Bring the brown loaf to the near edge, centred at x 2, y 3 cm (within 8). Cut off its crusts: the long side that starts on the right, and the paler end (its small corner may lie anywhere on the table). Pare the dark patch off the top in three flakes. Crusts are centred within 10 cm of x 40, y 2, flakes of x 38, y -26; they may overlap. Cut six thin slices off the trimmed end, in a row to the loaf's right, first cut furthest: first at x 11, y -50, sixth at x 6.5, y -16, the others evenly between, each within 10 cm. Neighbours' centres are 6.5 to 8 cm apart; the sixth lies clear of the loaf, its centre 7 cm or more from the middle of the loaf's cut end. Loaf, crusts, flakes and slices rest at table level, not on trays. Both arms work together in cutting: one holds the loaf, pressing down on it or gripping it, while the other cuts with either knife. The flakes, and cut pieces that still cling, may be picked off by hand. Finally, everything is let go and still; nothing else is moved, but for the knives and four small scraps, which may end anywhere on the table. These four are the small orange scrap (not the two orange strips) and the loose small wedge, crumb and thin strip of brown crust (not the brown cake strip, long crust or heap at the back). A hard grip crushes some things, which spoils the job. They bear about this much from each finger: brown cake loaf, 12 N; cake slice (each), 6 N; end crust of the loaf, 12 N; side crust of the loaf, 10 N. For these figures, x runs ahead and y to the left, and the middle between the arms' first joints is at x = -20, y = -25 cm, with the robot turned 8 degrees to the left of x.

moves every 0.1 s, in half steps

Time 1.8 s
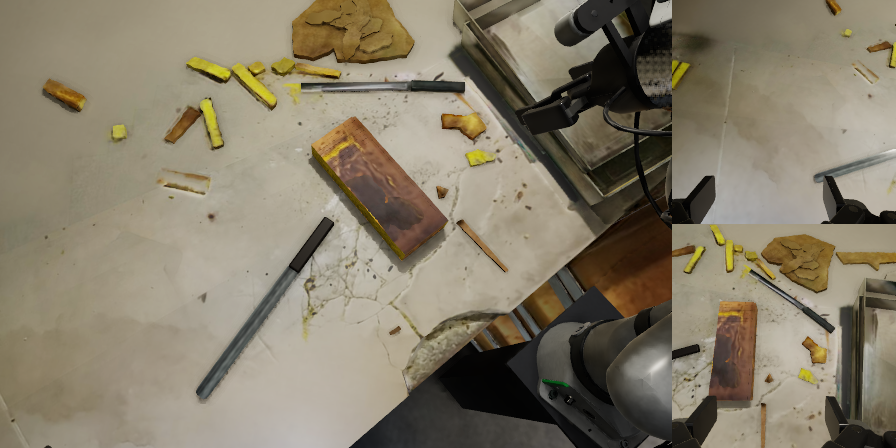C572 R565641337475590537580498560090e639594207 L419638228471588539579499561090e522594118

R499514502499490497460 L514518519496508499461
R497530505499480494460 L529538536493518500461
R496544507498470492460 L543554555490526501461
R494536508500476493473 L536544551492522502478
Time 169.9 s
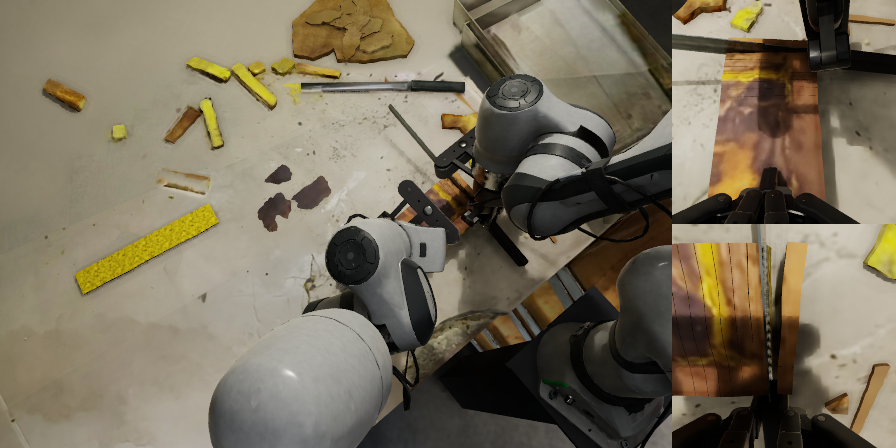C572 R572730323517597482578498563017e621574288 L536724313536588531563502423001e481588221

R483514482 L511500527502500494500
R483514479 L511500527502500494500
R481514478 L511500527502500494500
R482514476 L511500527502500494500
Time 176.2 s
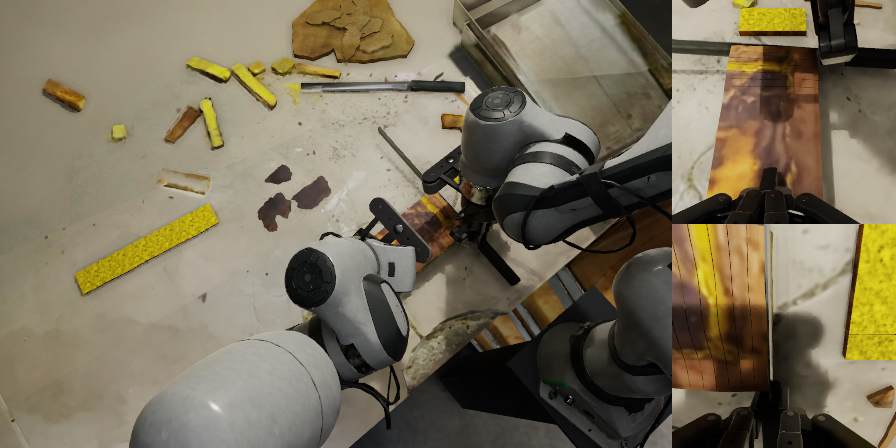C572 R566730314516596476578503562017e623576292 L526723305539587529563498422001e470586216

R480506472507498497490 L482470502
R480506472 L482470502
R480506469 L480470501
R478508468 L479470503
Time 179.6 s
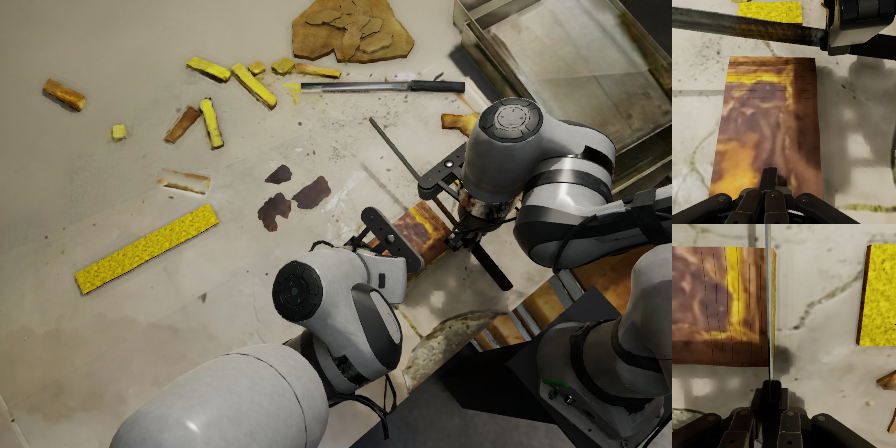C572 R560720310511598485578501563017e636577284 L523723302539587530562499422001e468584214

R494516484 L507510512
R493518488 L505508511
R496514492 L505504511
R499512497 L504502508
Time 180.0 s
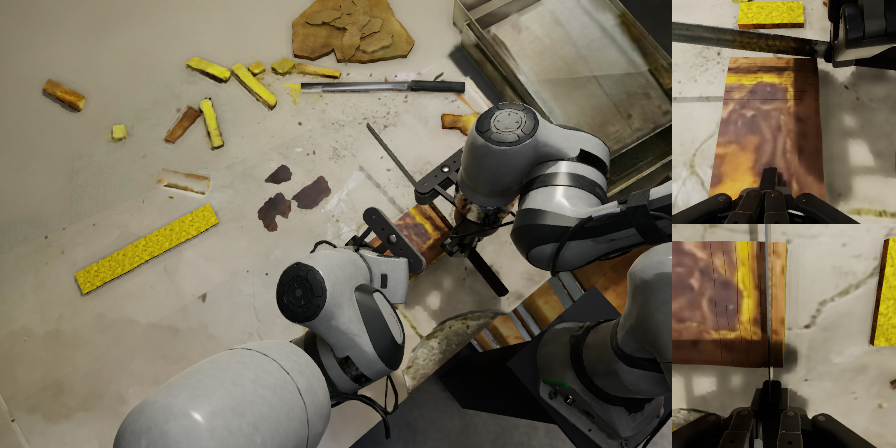C572 R559722308510598483578503562017e636578286 L523724303539587531562500421001e468585215

R504508501502502494490 L501502506
R506508502502502494490
R507508504502502494490
R507508504502502494490
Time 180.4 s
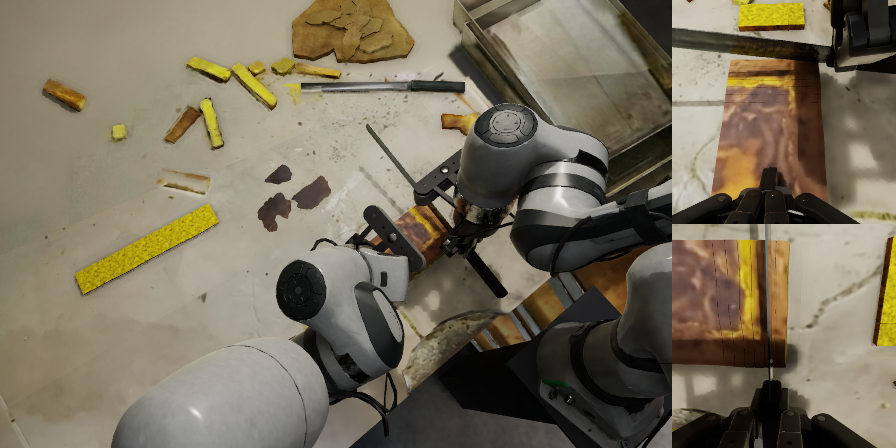C572 R558722307510598483578503562017e635578287 L523724303539587531562500421001e467586216

R507506504503500495490
R506504506503500495490
R504502508
R503502507
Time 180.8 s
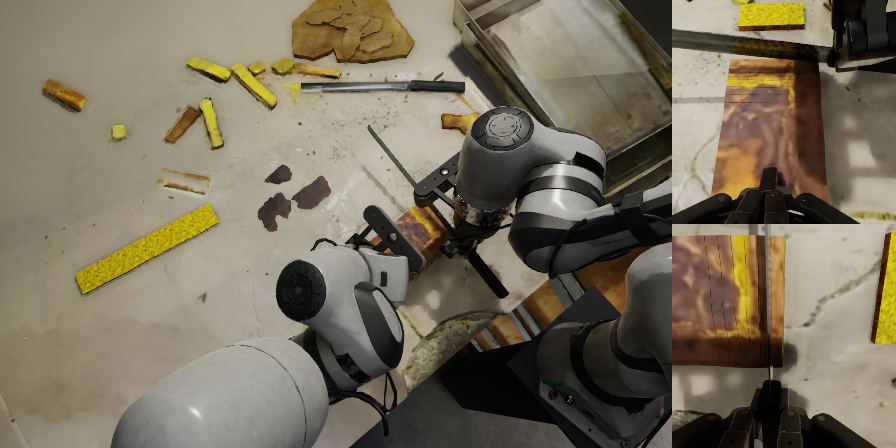C572 R559723307511598484579501562017e633577287 L523724303539587531562500421001e467586216

R501500506
R499498504
R498496503
R496496502
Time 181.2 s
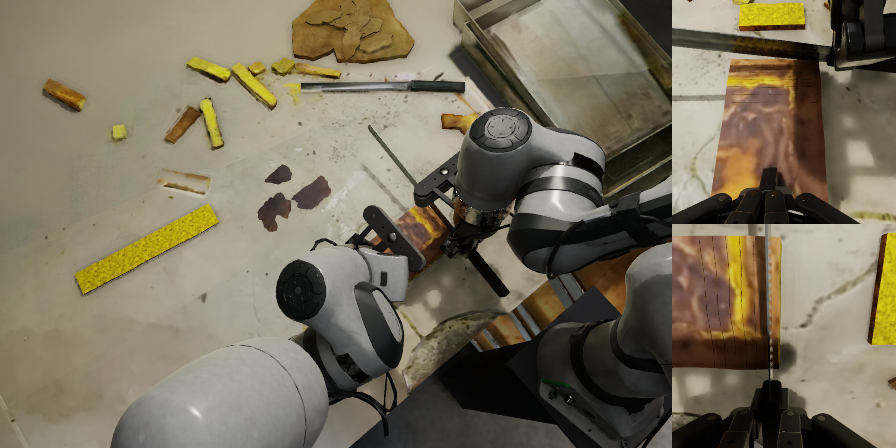C572 R560723308512598485579500562017e632576287 L523724303539587531562500421001e467586216

R497496501
R498496499
hold
hold
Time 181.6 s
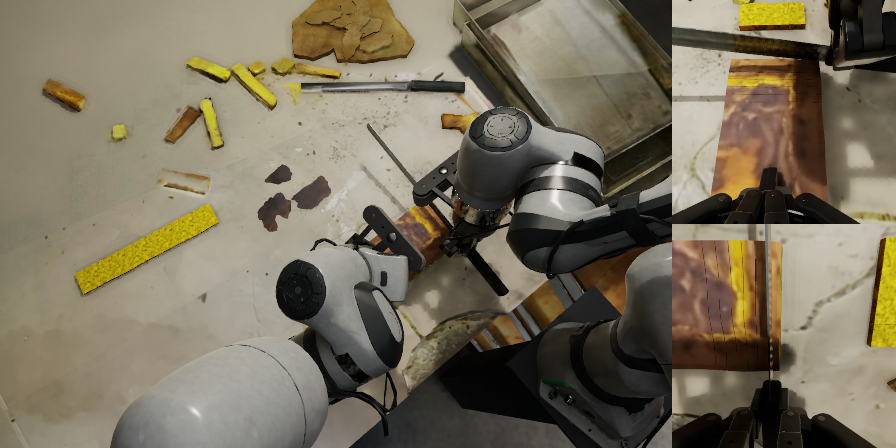C572 R559723308512598485578500562017e632576287 L523724303539587531562500422001e467586216

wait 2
R497502501
R493510503
R493516503
R493522503
R494522506
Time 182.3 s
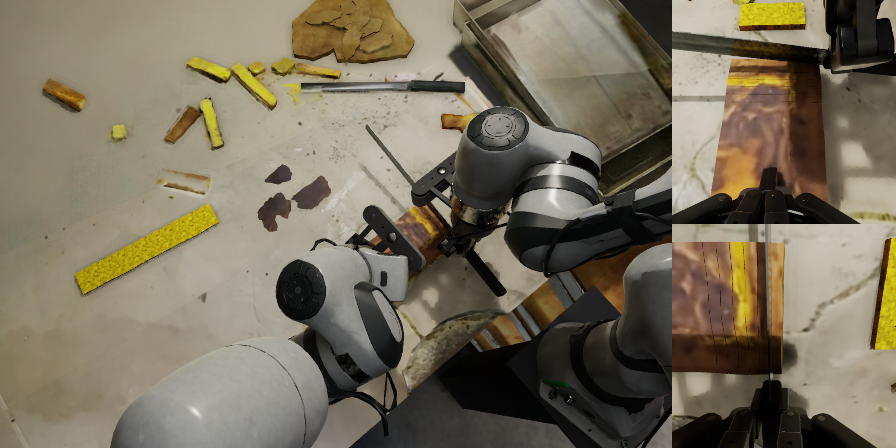C572 R559724308512598484579501562017e631577288 L523724303539587531562500422001e467586216

R496520507
R493516507e471496512
R492512509e476498510
R490508508
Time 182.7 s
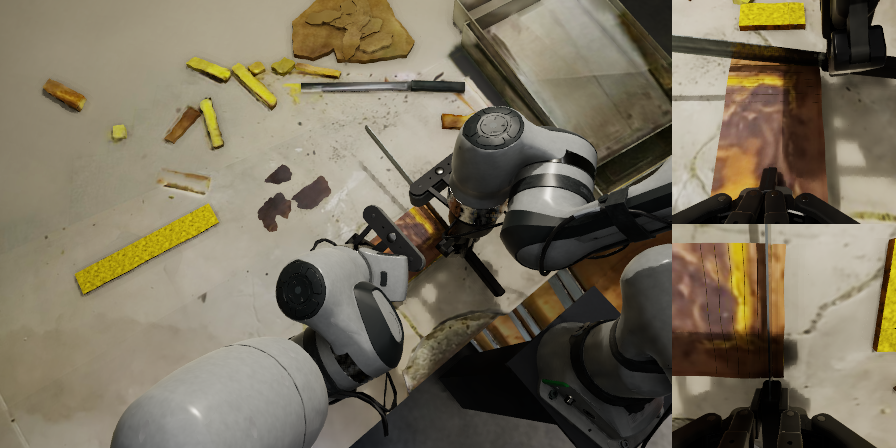C572 R558725308512598483579501562017e630577289 L523724303539587531562500422001e467586216

R491510506
R492512504
R492516502
R492516502
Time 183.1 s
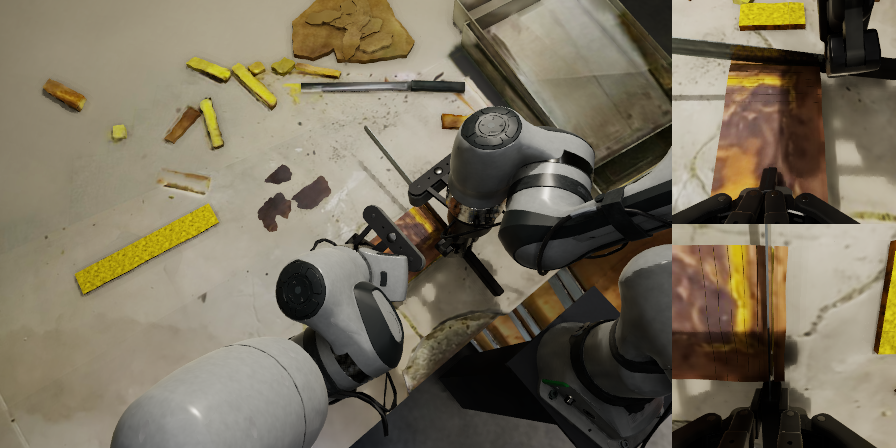C572 R558726309512598483579501562017e628577290 L523724303539587531562500422001e467586216

R491518499
R491518496
R491518496e479500513
R490518493e483502515
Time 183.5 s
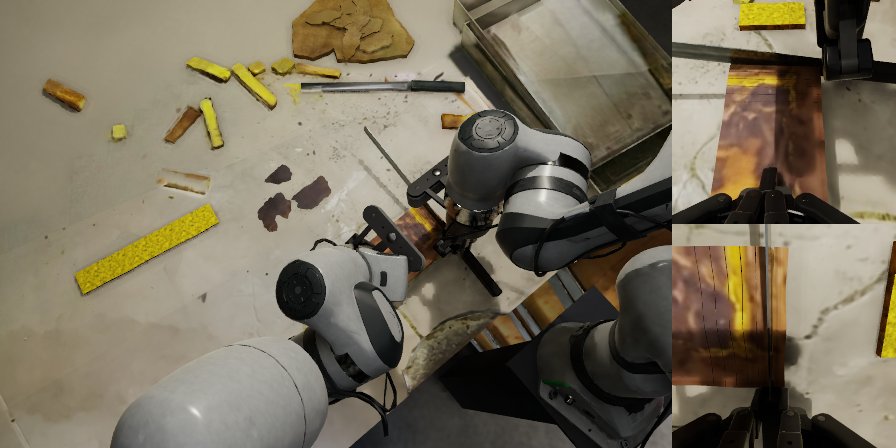C572 R558727309513598484579500561017e626576291 L523724303539587531562500422001e467586216

R490518493
R489518491
R489518491
R488518489
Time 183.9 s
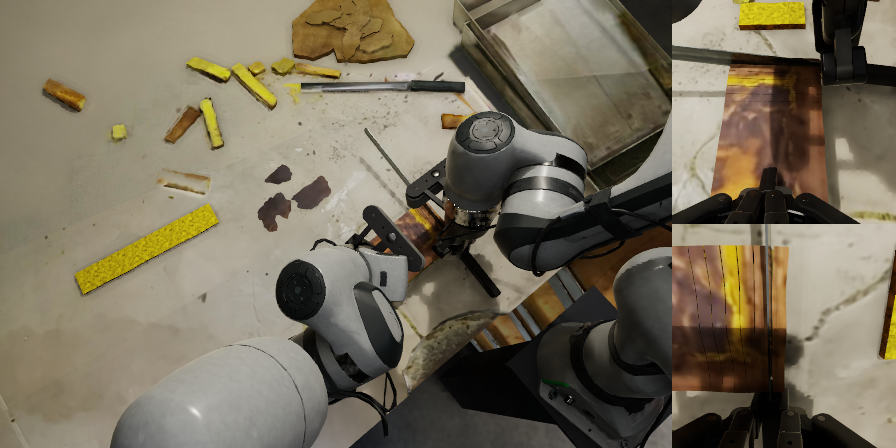C572 R558729309513598483579500561017e624577293 L523724303539587531562500422001e467586216

R489518488
R487518487502496504490
R486518486502496504490
R487518484501496506490e488506518
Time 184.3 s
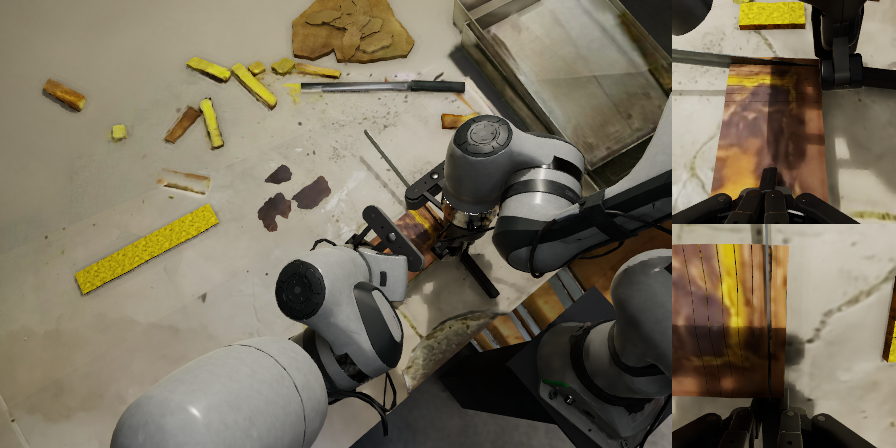C572 R558730308513598484579499561017e622576293 L523724303539587531562500422001e467586216

R485518483501496506490e489508519
R483518482501496506490
R485516480499498504490
R483516479498498506490
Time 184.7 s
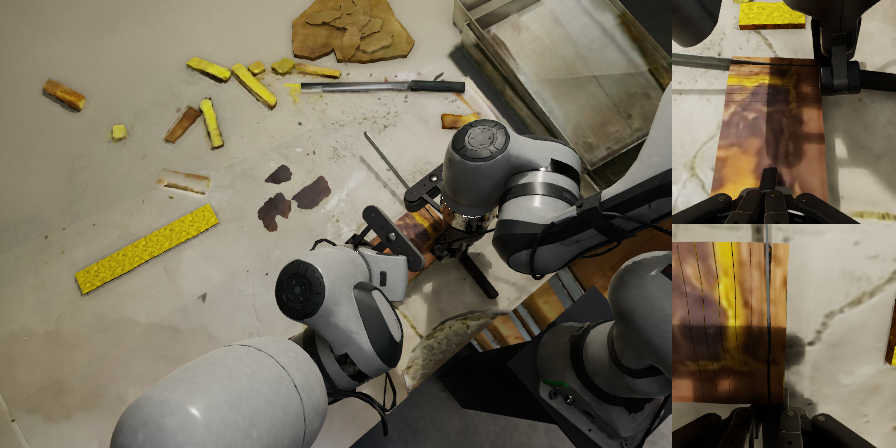C572 R558732308514598484579498561017e621577295 L523724303539587531562500422001e467586216

R483516479498496506490
R481514478498496506490
R481514478500498507490
R481512478500498507490
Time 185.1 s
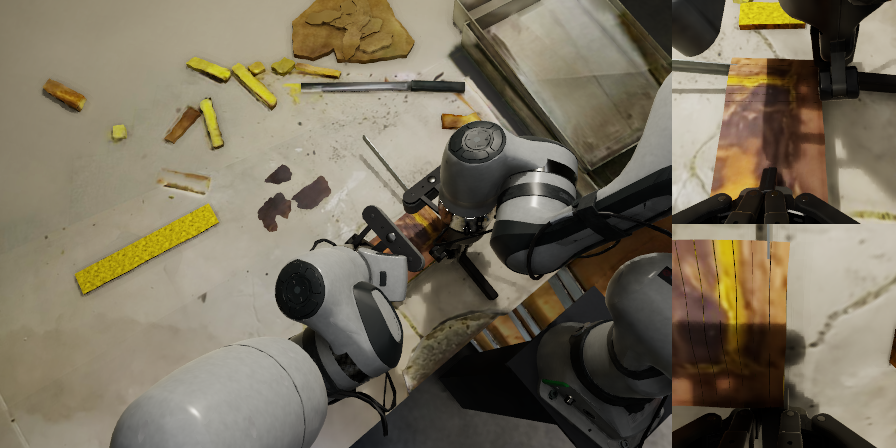C572 R557733308515598484579498561017e620577296 L523724303539587531562500422001e467586216

R483514479500498507490e501510517
R483512479500498507490e502510516
R483514479500498507490
R483514479499498509490
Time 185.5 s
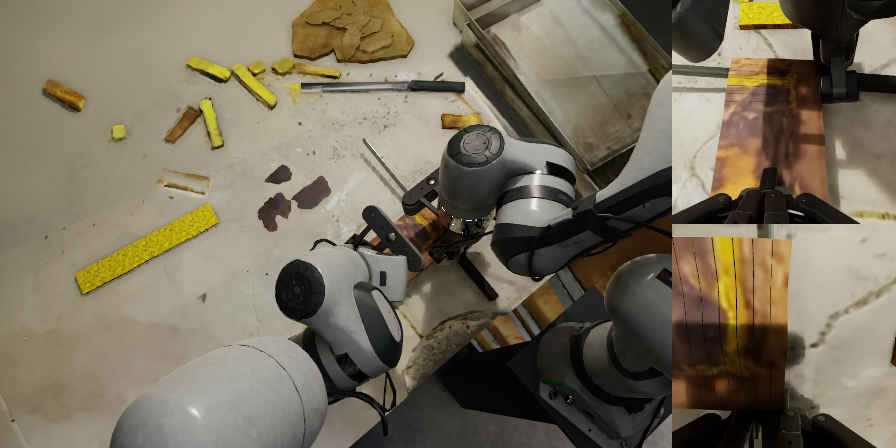C572 R558734308515598485579497561017e619577297 L523724303539587531562500422001e467586216

R483516479499498509490
R500500500500500500490
R500500500
hold
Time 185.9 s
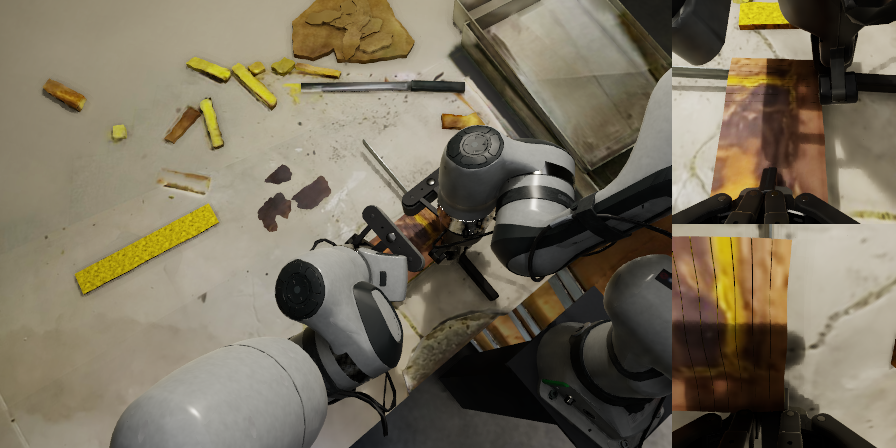C572 R558734308515598485579497562017e619578297 L523724303539587530562500421001e467586216

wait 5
R502500494497500501490
R505500489494500501490
R509500487492500502490
R512500482490500501490
R516500477487498501490
R518502473484498502490
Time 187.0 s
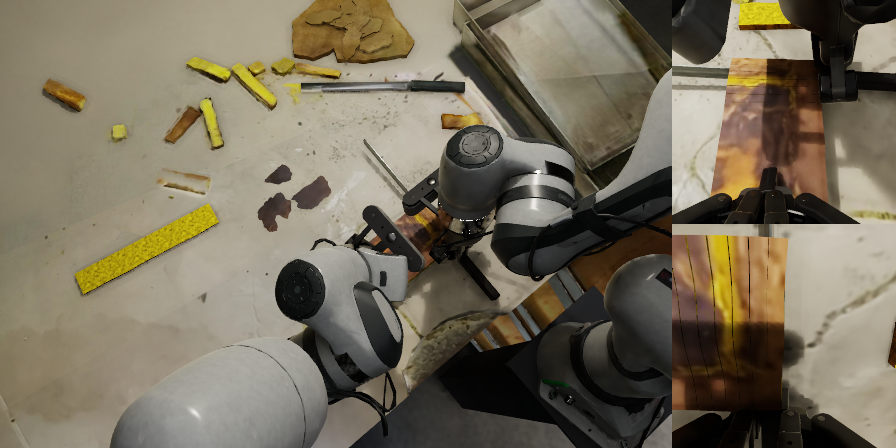C572 R558734308516598485579496562017e619578297 L523724303539587531562500421001e467586216

R516502472486498503490
R513502473486500503490e540518515
R514502476478500514490e576532520
R513502477471498526490
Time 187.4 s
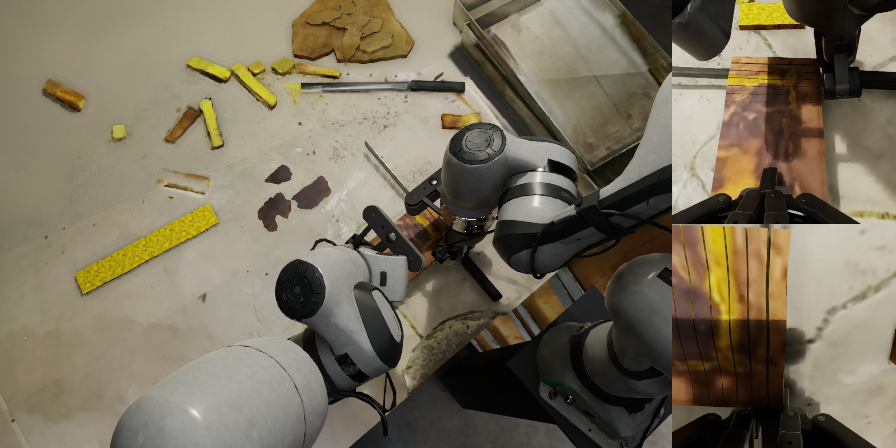C572 R559734308515597482578500562017e623579298 L523724303539587531562500421001e467586216

R513504480464498536490
R510504478459500543490
R506502477457502546490
R502502475457502546490
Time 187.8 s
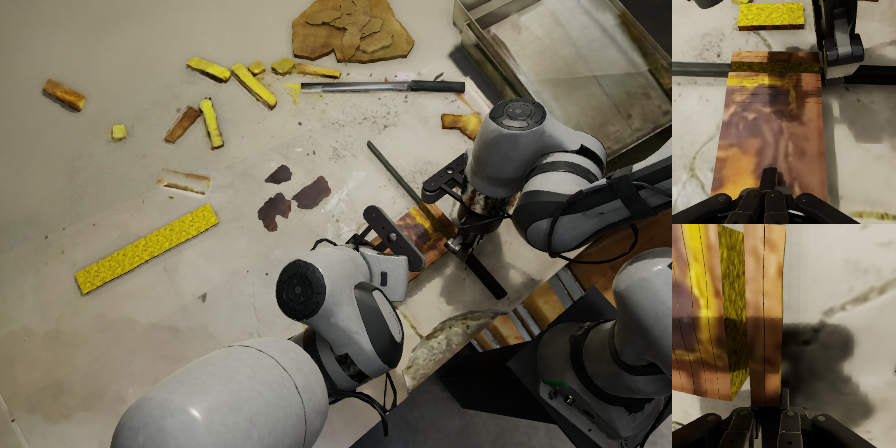C572 R561734308501596471576518562017e637585299 L523724303539587531562500421001e467586216

R501502477467500535490
R501502477476500522490
R501502477485498512490
R501504477488496507490
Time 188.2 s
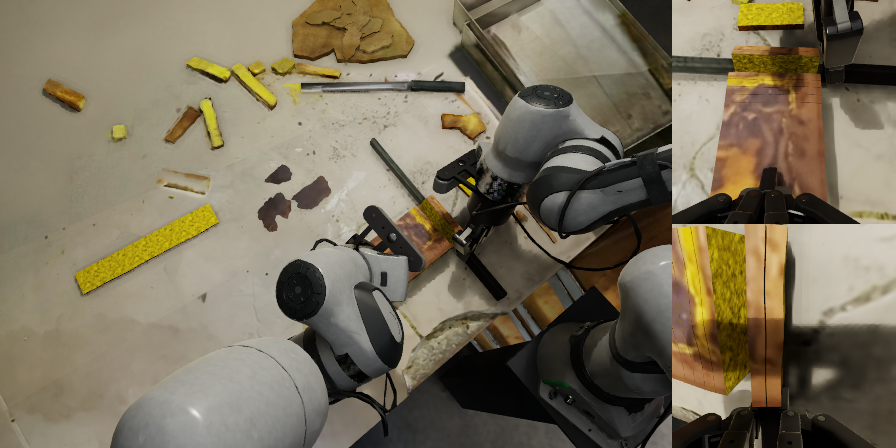C572 R561734308488591461574534557017e650593300 L523724303539587530562500421001e467586216

R501504477491496503490e516516506
R501504477491496503490
R501504477491496503490
R501504477492496504490
R503504478489496505490
R505504479488496507490
R503504481486496510490
R504502483487496513490
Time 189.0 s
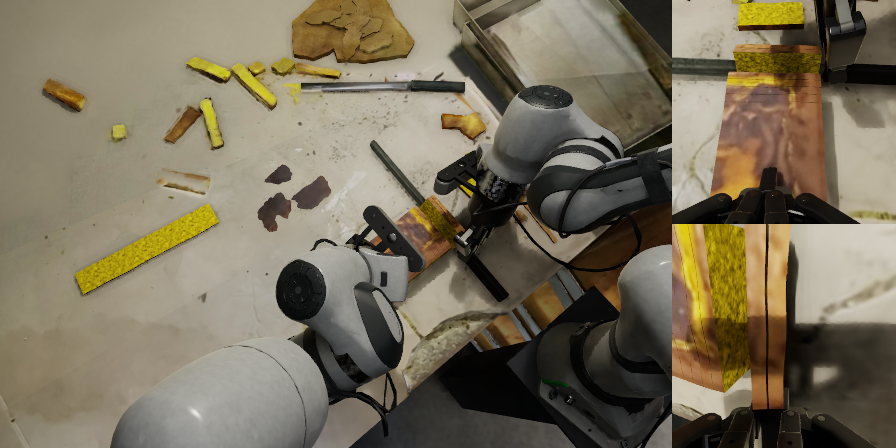C572 R561734307488591460574535558017e651594300 L523724303539587530562500421001e467586216

R501502484488496511490
R500500486489498509490
R500500486489498509490
R499498487492498509490
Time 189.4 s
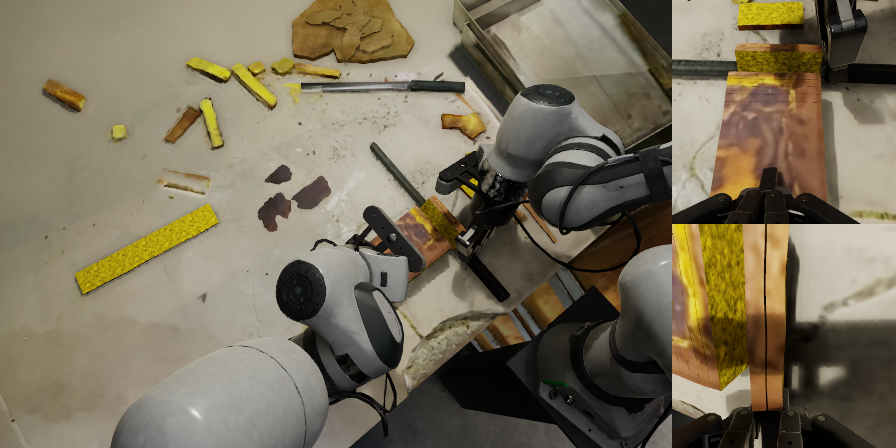C572 R562734307487590458572538557017e653596300 L523724303539587531562500421001e467586216

R496498488493498507490
R495498489494500506490
R496498492
R495498497
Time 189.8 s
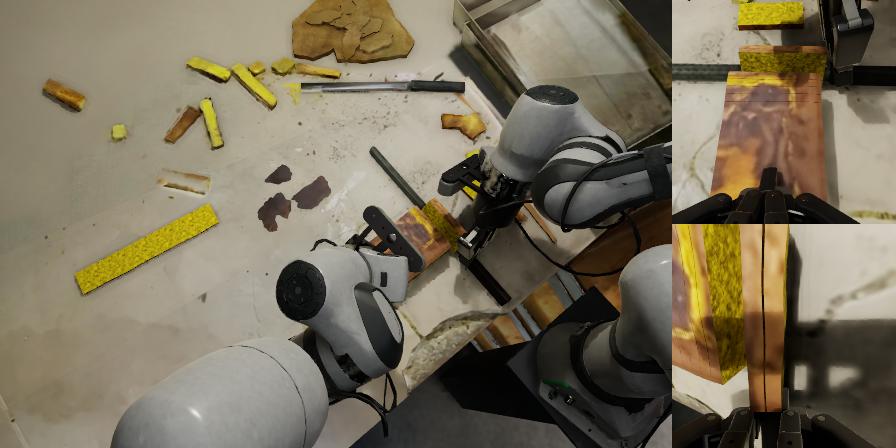C572 R562734305484588455571542556017e655598300 L523724303539587531562500421001e467586216

R496498502
R498498503
R499498504
R499498504
R499498504
R499498504
hold
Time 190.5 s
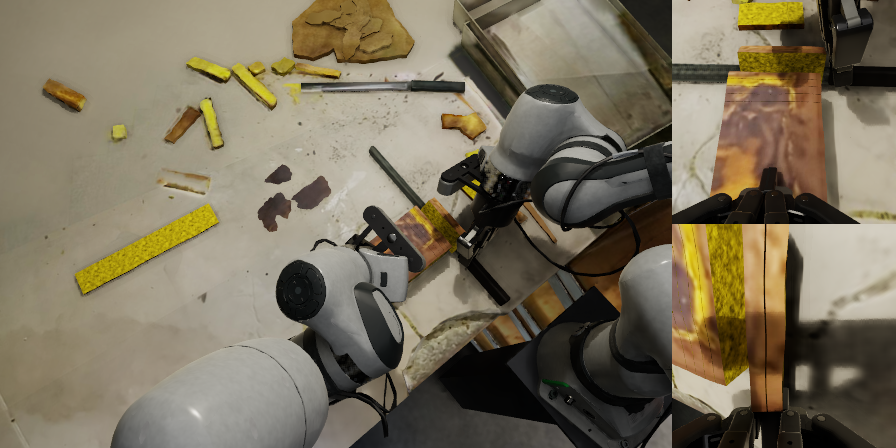C572 R561734306484588454571543556017e655598300 L523724303539587531562500421001e467586216

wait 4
R504502501
R506502502
R508502503
R509502504
R508502503
R508502503
R509502501
R509502501
R509502501
R507502500
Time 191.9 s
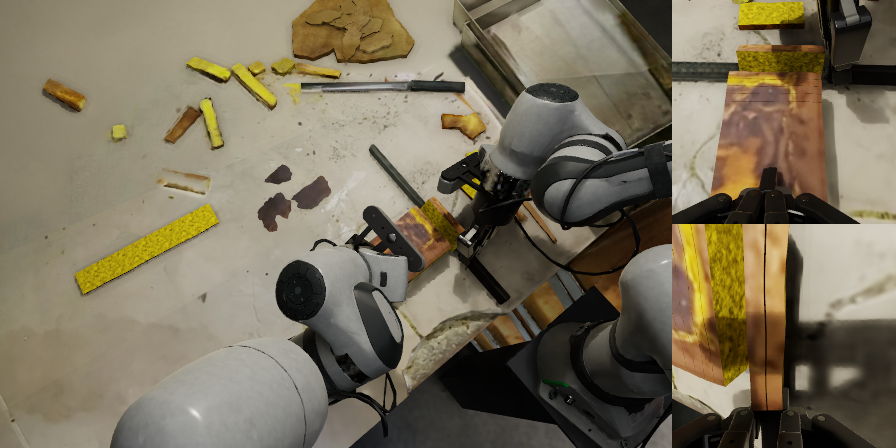C572 R561734306484588455571542556017e655598300 L523724303539587531562500421001e467586216

R506502502
R504502501
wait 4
R500500500511500488490 L500504500
R497500498518500476490 L500506500
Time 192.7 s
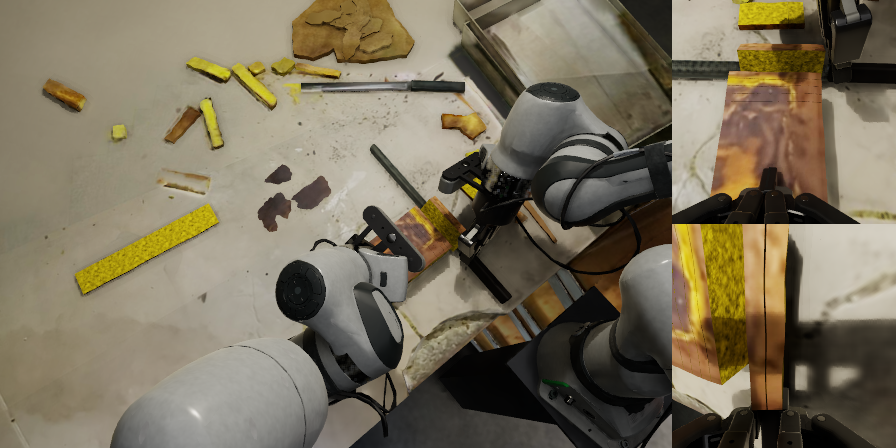C572 R562734307485588455572541556017e654597300 L523724303539587531562500421001e467586216

R492500497529500464490 L500506500
R489502495535498456490 L500506500
R491504496540496452490 L500506500
R494506498542496451490 L500506500
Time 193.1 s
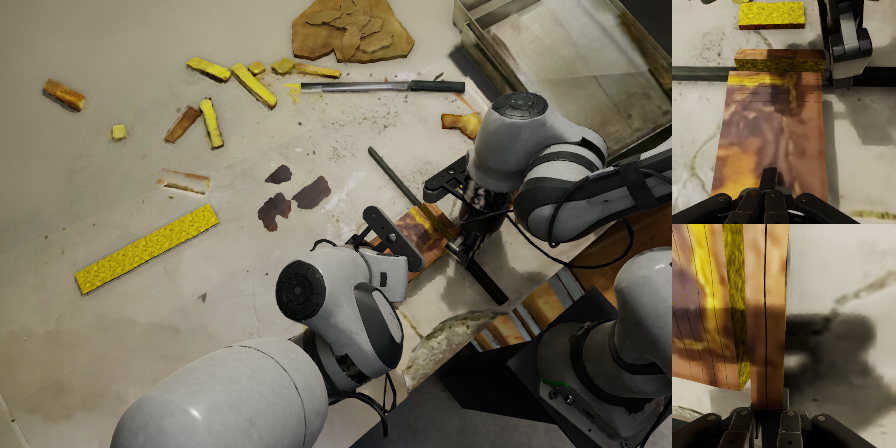C572 R560733305502594465578521560017e641588301 L523724303539587531562500421001e467586216

R498498506536498464490 L500506500
R498490506526498476490e435460483 L502506501
R496482502517500490490e483482482 L503506499
R495478497508502496490 L503506499
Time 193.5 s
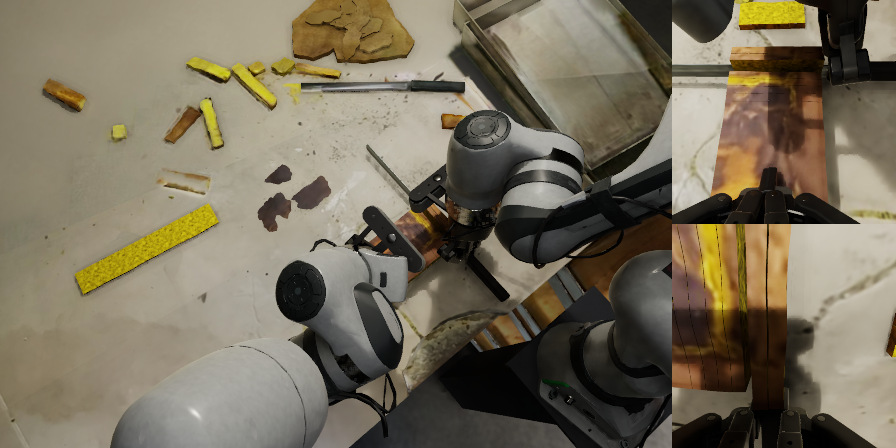C572 R561731307516596478578501563017e628580298 L523724303539587531562500421001e467586216

R493484493 L503506499
R493482493 L503506499
R491482492 L503506499
R489478488498504503490 L503506499
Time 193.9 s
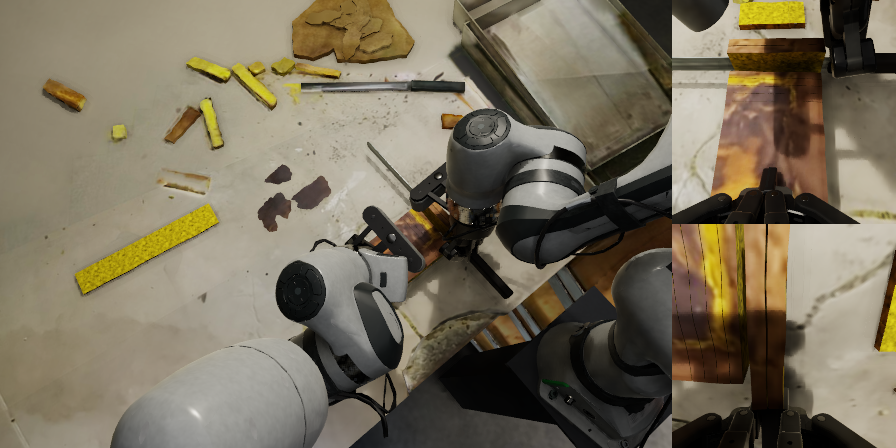C572 R562729308518596480577499564017e629580296 L523724303539587531562500422001e467586216

R487482487498506503490e543520505 L503506499
R484488484497506505490 L503506499
R477492480496506507490 L503506499
R471492478497506508490 L503506499
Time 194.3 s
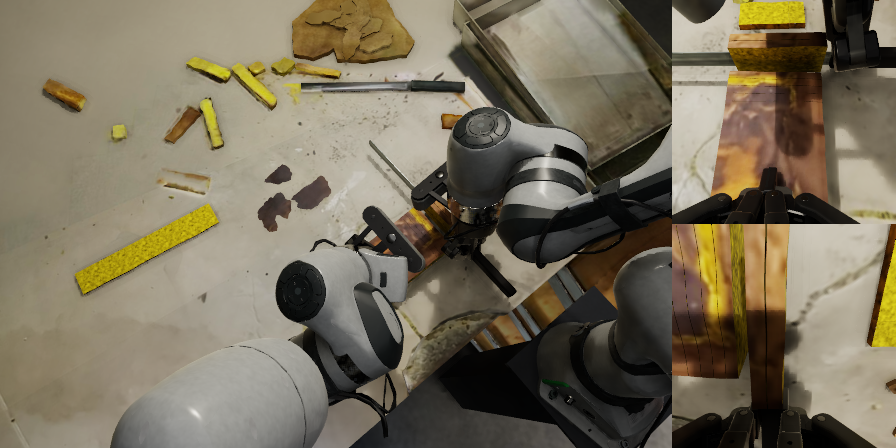C572 R563728308520596480577498564017e629579295 L523724303539587531562500422001e467586216

R468492476497506508490 L503506499
R465492474497506508490 L503506499
R466494475496506507490 L503506499
R468494476494506508490 L503506499
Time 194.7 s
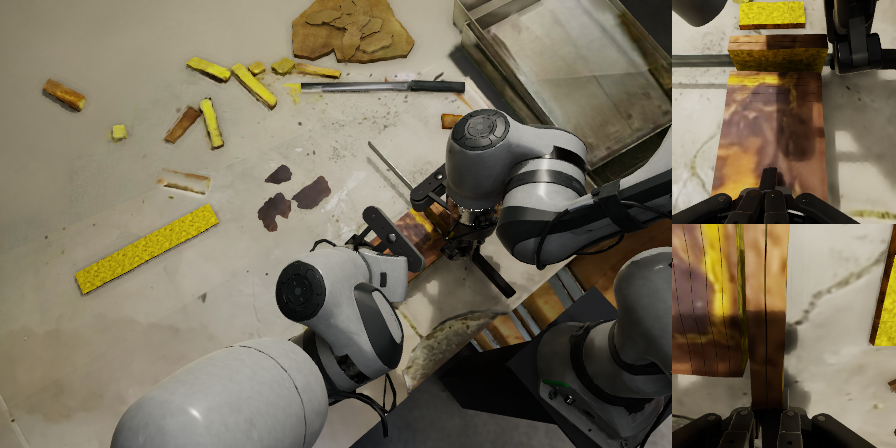C572 R562728307520596480577497564017e629579295 L523724303539587531562500422001e467586216

R470494477494506508490 L503506499
R470494477494506508490 L503506499
R471494478496506507490 L503506499
R471494478496506507490 L503506499
R473494479496504507490 L503506499
R477496484496502507490 L503506499
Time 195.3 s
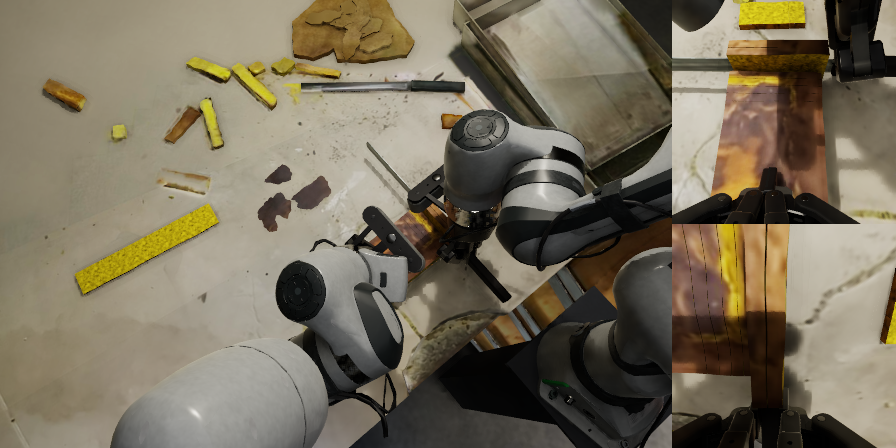C572 R560727305518596479578499562017e631580296 L523724303539587531562500422001e467586216

R484498492 L503506499
R489500498 L503506499
R491500499 L503506499
R491500499 L503506499
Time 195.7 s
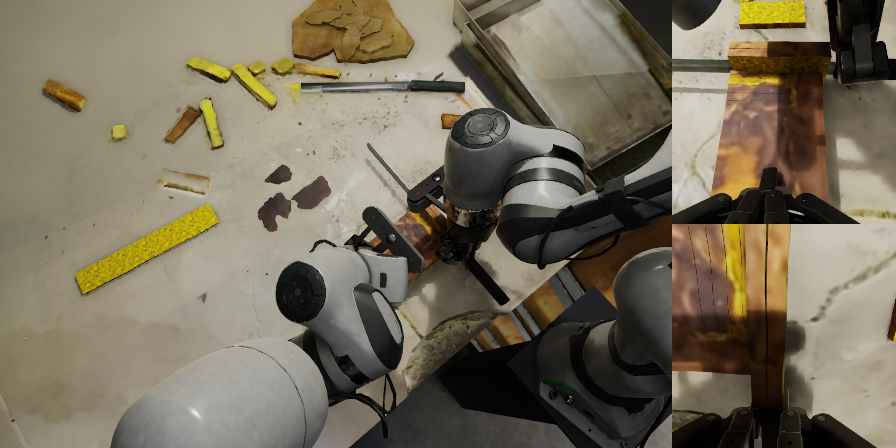C572 R559727305517596477579501561017e633582297 L523724303539587531562500422001e467586216

R493500500 L504506501
R492500502 L504506501
R492500502 L504506501
R495500504 L504506501
R498500506 L504506501
R502502508 L504506501
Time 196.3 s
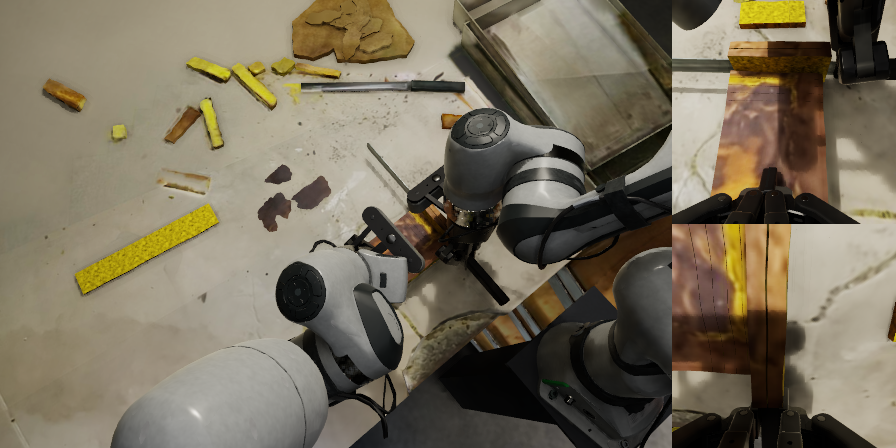C572 R559727305517596477579501561017e633582297 L523724303539587531562500422001e467586216

R505502511 L504506501
R505502511 L504506501
R503502509 L504506501
R503510509 L504506501
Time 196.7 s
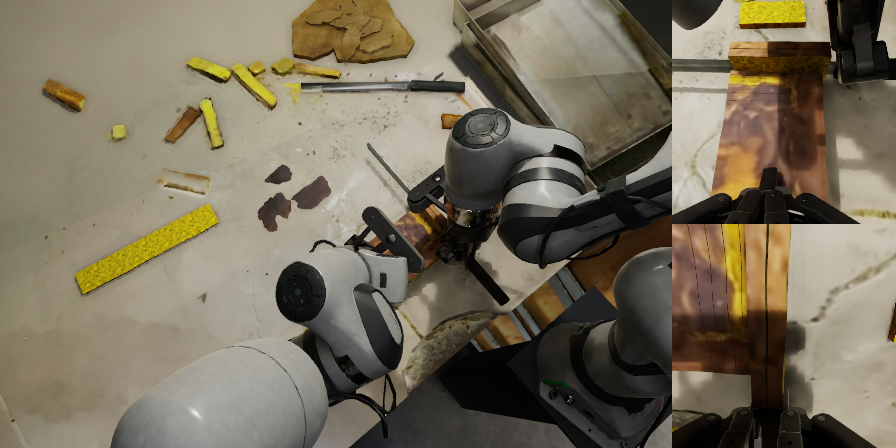C572 R560727305516596477579501562017e633582298 L523724303539587531562500422001e467586216

R503518509 L504506501
R503526509503498502490 L504506501
R502530508 L504506501
R501530510e477504520 L504506501
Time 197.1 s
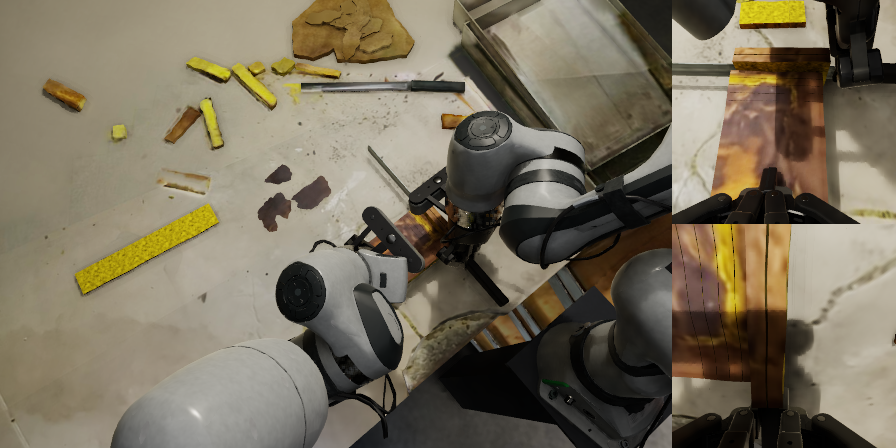C572 R560731304515596476579503562017e633583300 L523724303539587531562500422001e467586216

R499530512507500500490e474504521 L504506501
R497522512507500500490 L504506501
R498514513 L504506501
R493506514 L504506501
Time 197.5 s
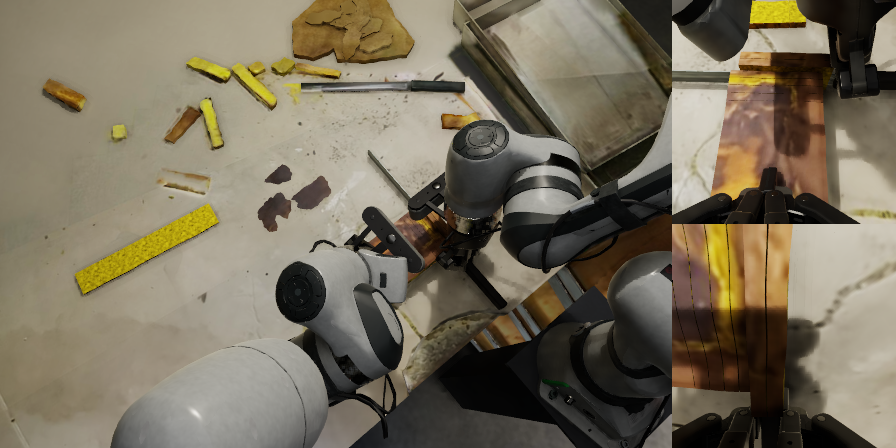C572 R560734304516596477578502562017e631585302 L523724303539587531562500422001e467586216

R489502512504498501490 L504506501
R488500511 L504506501
R484500509504496501490 L504506501
R484500509504496501490 L504506501
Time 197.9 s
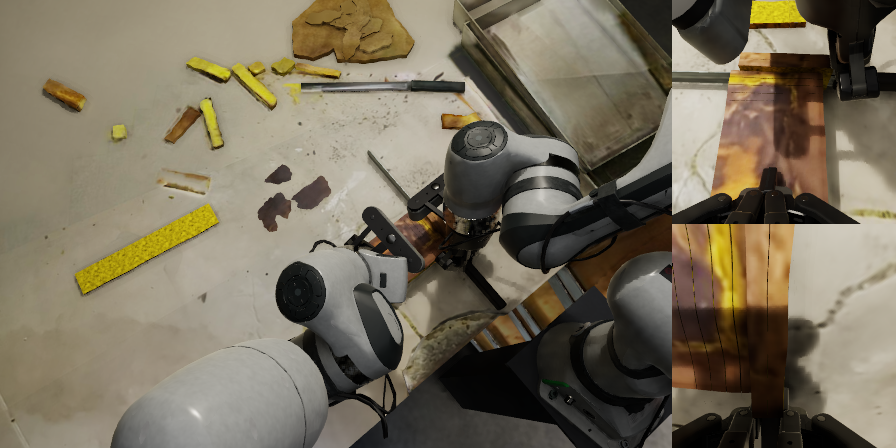C572 R560734303516596477578502562017e631585303 L523724303539587531562500422001e467586216

R486500510504496501490 L504506501
R486500510504496501490 L504506501
R486500510 L504506501
R486492510 L504504501
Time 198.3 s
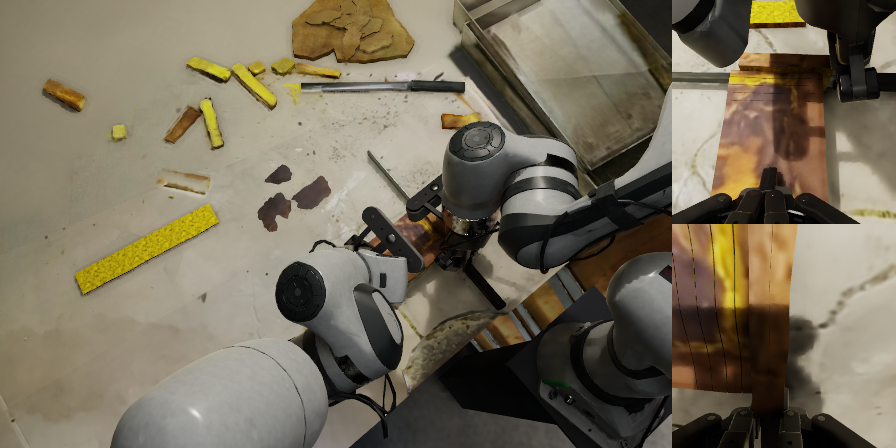C572 R560734303517596477578502563017e631585303 L523724303539587531562500422001e467586216

R486486510 L504504501
R486478510 L504504501
R486474510e519498486 L504504501
R487468508e526498483 L506504502
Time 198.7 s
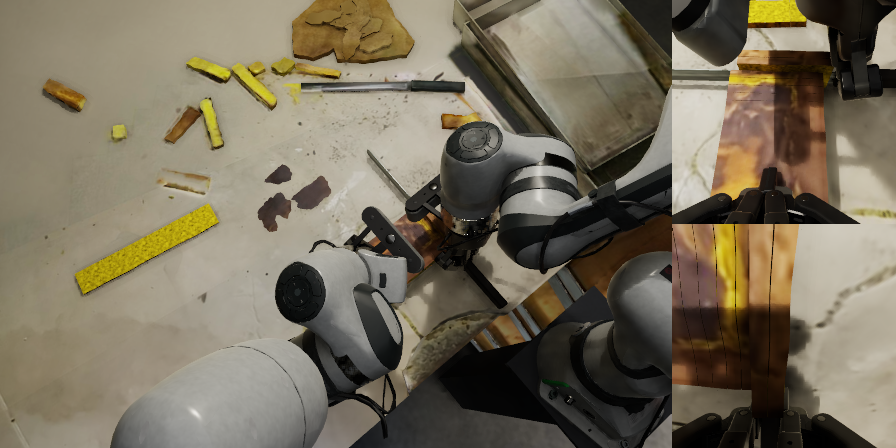C572 R560733304518596478577500564017e631584302 L523724303539587531562500422001e467586216

R486468507 L506504502
R487468506 L506504502
R489468502 L506504502
R491474499 L506504502
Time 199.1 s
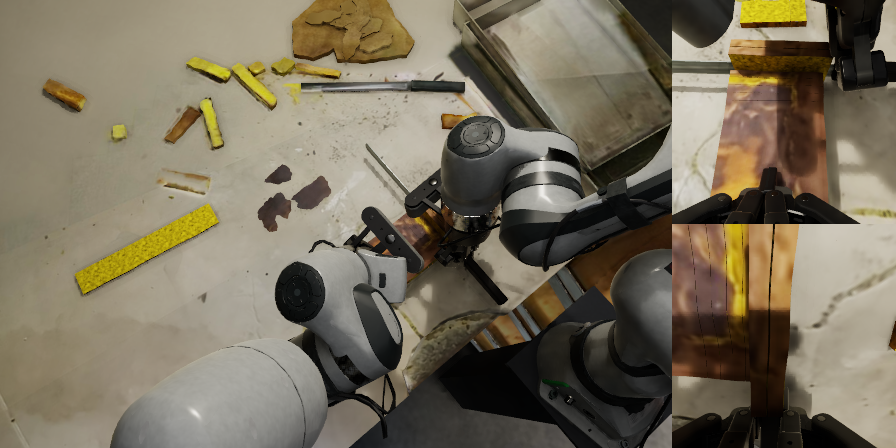C572 R559729305518596480577499564017e635585301 L523724303538587531562500422001e467586216

R492482497 L506504502
R494488494 L507504500
R497492493 L507504500
R497492493 L507504500
